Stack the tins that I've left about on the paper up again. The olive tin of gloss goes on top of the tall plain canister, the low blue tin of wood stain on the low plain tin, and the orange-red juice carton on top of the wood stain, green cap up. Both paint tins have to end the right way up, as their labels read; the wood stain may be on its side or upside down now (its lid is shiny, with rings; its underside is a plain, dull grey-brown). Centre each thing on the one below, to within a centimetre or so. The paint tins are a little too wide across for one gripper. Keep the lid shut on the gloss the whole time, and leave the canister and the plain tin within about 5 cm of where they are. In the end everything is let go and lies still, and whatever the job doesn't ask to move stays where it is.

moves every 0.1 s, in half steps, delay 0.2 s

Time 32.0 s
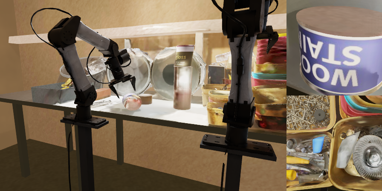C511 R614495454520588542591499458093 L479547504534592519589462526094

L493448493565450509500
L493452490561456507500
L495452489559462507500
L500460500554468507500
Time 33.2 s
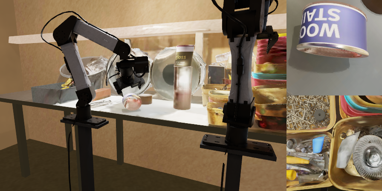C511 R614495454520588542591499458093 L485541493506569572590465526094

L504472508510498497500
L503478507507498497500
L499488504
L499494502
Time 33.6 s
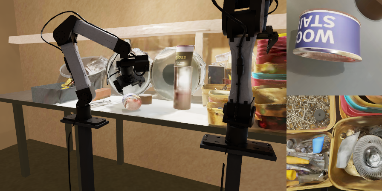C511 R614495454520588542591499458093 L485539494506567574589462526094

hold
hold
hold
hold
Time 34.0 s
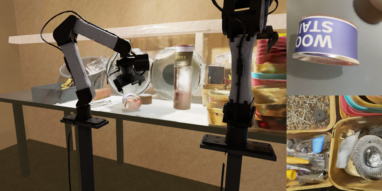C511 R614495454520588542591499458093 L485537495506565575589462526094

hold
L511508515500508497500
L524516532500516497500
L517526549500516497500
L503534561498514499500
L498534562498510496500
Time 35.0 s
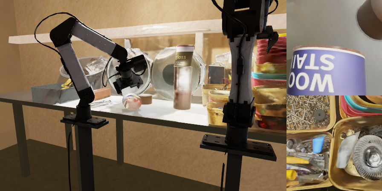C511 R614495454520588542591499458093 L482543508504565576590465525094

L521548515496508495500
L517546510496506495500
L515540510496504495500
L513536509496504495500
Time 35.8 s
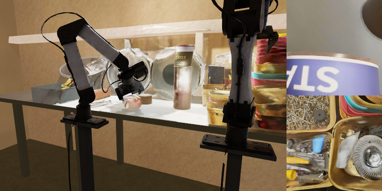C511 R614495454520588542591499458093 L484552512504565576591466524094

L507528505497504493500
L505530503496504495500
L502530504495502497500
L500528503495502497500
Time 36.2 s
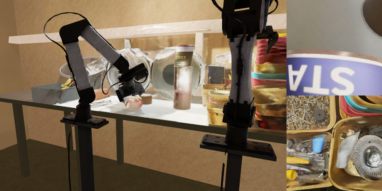C511 R614495454520588542591499458093 L484554513505565576591466524094

L500524503495502497500
L502520501495502497500
L500518500495504497500
L500516500495504497500
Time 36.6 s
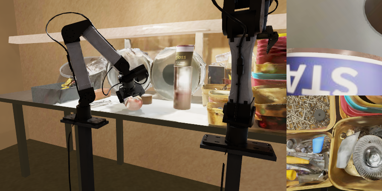C511 R614495454520588542591499458093 L484555513504565576591466524094

L500516500496504495500
L500514500
L498510499
L498506499
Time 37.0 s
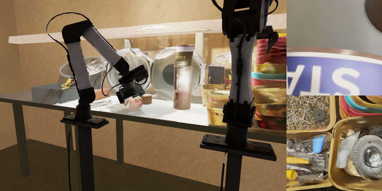C511 R614495454520588542591499458093 L485557514506566575591465524094

L497502498
L497502498
L497500498
L497500498
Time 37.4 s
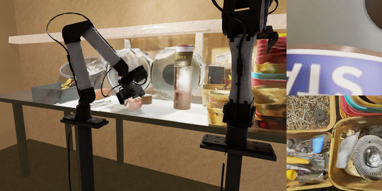C511 R614495454520588542591499458093 L485558514507566575591465523094

L497500498
L497500498
L497500498
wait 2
L498498499500498500487
L498498499500498500487
L498500499500498500489
L498500499500498500490
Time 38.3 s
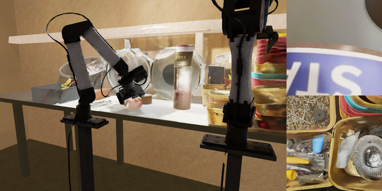C511 R614495454520588542591499458093 L485558513507566574591464523092

L498500499500498500490
L494490491492500504490
L490482483485502507490
L499480477470504501490
L515478476457502492490
L538456502445492473490
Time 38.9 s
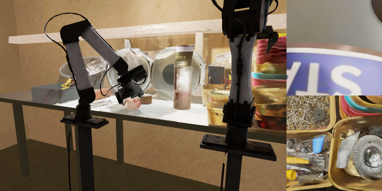C511 R614495454520588542591499458093 L483557512505570572592468524092

L553438523437482460490
L568424543434476451490
L577426547433476450490
L576440544430478450490
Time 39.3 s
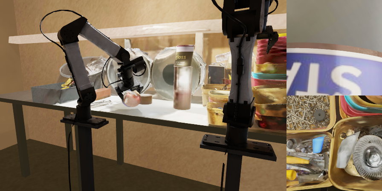C511 R614495454520588542591499458093 L484551513507586551587469539092

L575444543428478449490
L572448547427478448490
L573450549428478446490
L569458551429478445490
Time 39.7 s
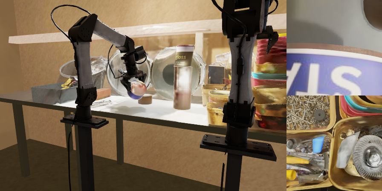C511 R614495454520588542591499458093 L491542523520595522572470563092

L565462551427478443490
L557472555427478443490
L550478560429476445490
L543486560437478448490
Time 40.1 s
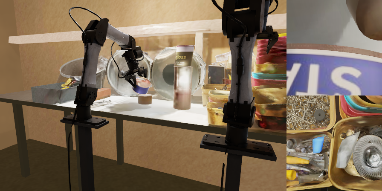C511 R614495454520588542591499458093 L497539534538593495556482581092

L538492557440478450490
L533494550450482457490
L528496547457484460490
L525494537469488468490
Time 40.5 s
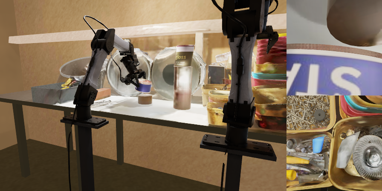C511 R614495454520588542591499458093 L500541545555580475543499590092

L521494532476490471490
L522486521486494475490
L521484512489496477490
L519482508492496480490
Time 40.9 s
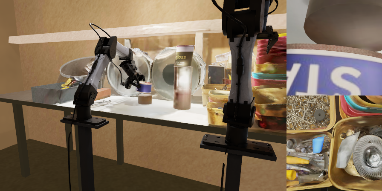C511 R614495454520588542591499458093 L501544551562572469538508592092

L517482510494496481490
L517484510494496481490
L516486512496496482490
L515488510494496484490
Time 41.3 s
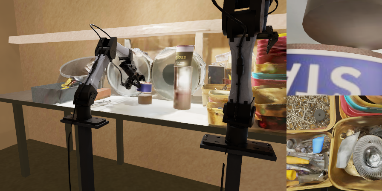C511 R614495454520588542591499458093 L501544551563570468537509592092

L513490506496498488490
L510492503497498490490
L507492500499500494490
L503496500
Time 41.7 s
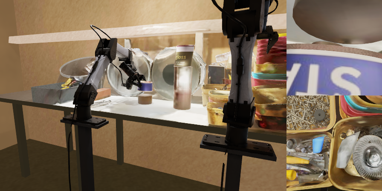C511 R614495454520588542591499458093 L502543552568566468536508593092

L503498500
hold
hold
L499512504503502495490
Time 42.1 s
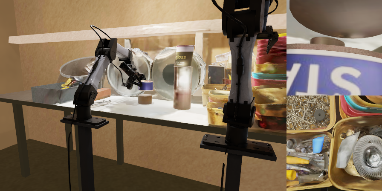C511 R614495454520588542591499458093 L503542552569565468536508593092

L499524509506502492490
L496534509506500492490
L494544508505500493490
L497546505
L499540504
L500536503504502498490
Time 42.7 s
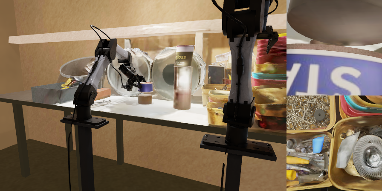C511 R614495454520588542591499458093 L502545552571563468536507593092

L500532500
L499526502
L500522500
L500518500
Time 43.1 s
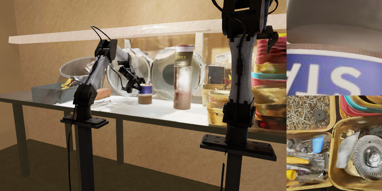C511 R614495454520588542591499458093 L502548552571563468536507593092

L500518500
L498518499
L498518499
L500514500
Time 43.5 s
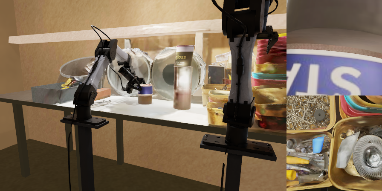C511 R614495454520588542591499458093 L503549552571563468536506593092

L500508503
L500504503
hold
hold
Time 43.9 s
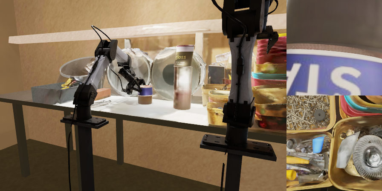C511 R614495454520588542591499458093 L503550552571563468537505593092

hold
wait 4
L498502499497500500514
hold
hold
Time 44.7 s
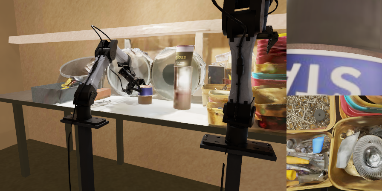C511 R614495454520588542591499458093 L503550553571563469537505593092

L497502498
L496504499
L496502499
L491500499
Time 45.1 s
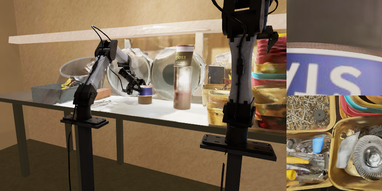C511 R614495454520588542591499458093 L503550552572561468537505593093

L487496498
L483494500
L480494501498502503500
L477494501
L476492503
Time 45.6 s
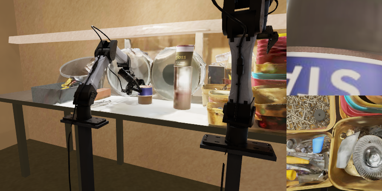C511 R614495454520588542591499458093 L502550552572561468537505593093

L472492502
L469490502499504504500
L455498512507510507500
L443506518515514510500
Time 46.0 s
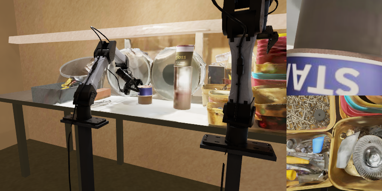C511 R614495454520588542591499458093 L498550553572561467537507593093

L434510517534530517500
L431508510548544522500
L417504507562556527500
L401502508568562529500
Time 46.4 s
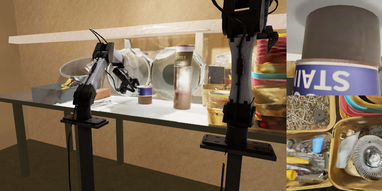C511 R614495454520588542591499458093 L490550557569565468543500590093

L380492513572564529500
L368474517577566530500
L365456527584568530500
L370450538590570529500
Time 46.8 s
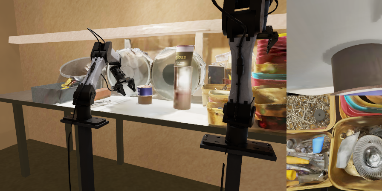C511 R614495454520588542591499458093 L477555557553579470566484574093

L373450547591570530500
L376450554590570532500
L378448561592568533500
L380442565592568533500
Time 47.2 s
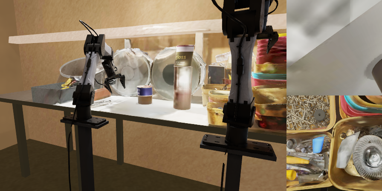C511 R614495454520588542591499458093 L458551559538591486585471543093

L382436566593568534500
L385430568596568534500
L390430565595566536500
L395428565597564537500
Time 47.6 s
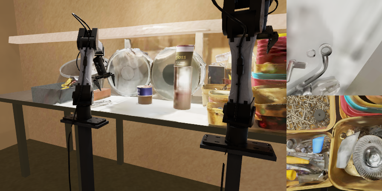C511 R614495454520588542591499458093 L441547563529595508595471506093

L402432558591558538500
L411436550586552534500
L434442541577544530500
L450448536568538526500
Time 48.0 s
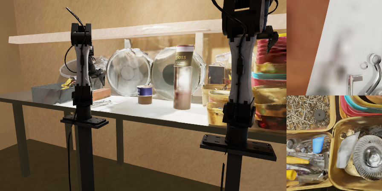C511 R614495454520588542591499458093 L424545565524592532595484473093

L471450534555528522500
L482452529546520518500
L491448530540514513500
L492444529534508512500
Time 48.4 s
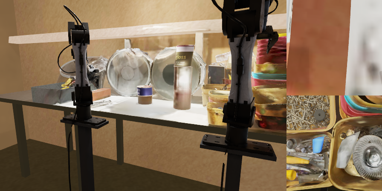C511 R614495454520588542591499458093 L417547565525586544590497456093

L492442531532504510500
L492444529529502511500
L491444526527500510500
L491446526527500510500
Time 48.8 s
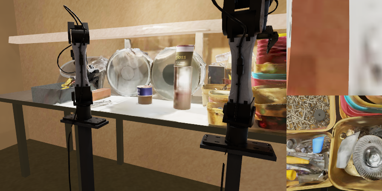C511 R614495454520588542591499458093 L417547565525585547588500453093

L493450524523500509500
L493464520517500507500
L495484514509500504500
L497496508
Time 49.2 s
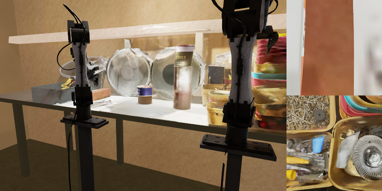C511 R614495454520588542591499458093 L416541567523581554588507453093

L499500504
hold
hold
hold
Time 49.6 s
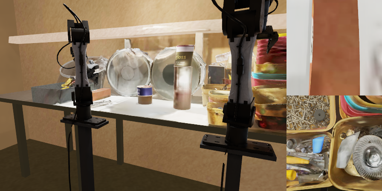C511 R614495454520588542591499458093 L416540568522579557588509453093

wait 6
L501510523502496501500
L502518548506494502500
L514540576508494503500
L529564597507498500500
L526584587503498500500
L517584573501496498500
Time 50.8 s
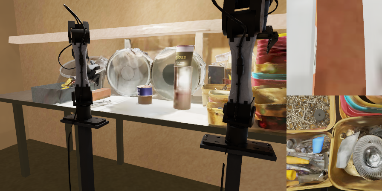C511 R614495454520588542591499458093 L417543573521578558587511453093

L501566554503494500500
L496556544503494500500
L497546532
L500546524498496499500
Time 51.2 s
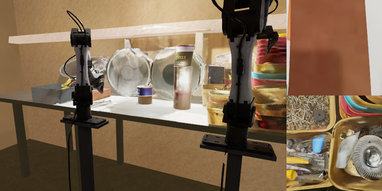C511 R614495454520588542591499458093 L421556580522580556587510452093

L501538516
L503534510
L503524510
L502520511
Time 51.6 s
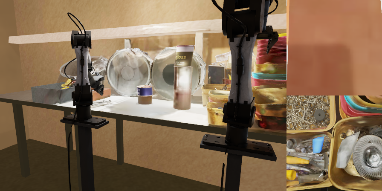C511 R614495454520588542591499458093 L420560583522579557587510452093

L503520510
L501518508
L499506509
L497494510
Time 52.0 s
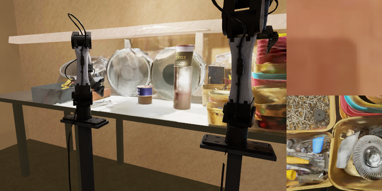C511 R614495454520588542591499458093 L421563583522580556588509452094

L497490510
L498494506
hold
hold
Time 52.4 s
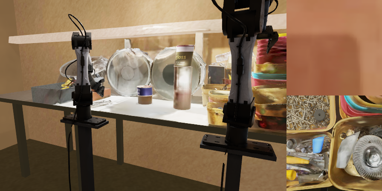C511 R614495454520588542591499458093 L421563584521580556588509453094

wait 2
L501502498500500500492
L501502498500500500492
L501502498500500500484
L501502498500500500484
